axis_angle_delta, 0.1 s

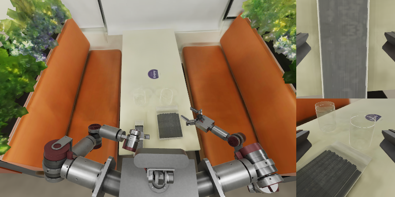R 430 -209 213, 69 64 -33, 68 -73 0, 82. L 297 116 43, 26 0 -97, 2 -100 0, 82. Camera -129 32 1257, 54 2 -84, 2 -100 -1

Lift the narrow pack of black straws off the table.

left position: 0.2 0.1 -0.6; rotation: 0.84 0.51 0.17 0.3
